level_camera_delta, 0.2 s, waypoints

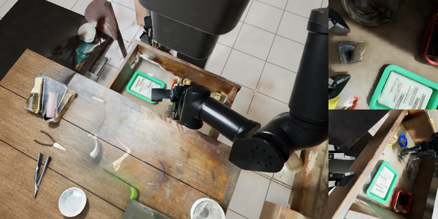R -39 761 559, 10 74 -66, -99 1 -14, 26. L 48 832 264, -18 98 1, 3 -1 100, 86. Camera 691, 0 96 30, 100 0 0

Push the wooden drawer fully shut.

R494500491500500500501 L509443493500500501499
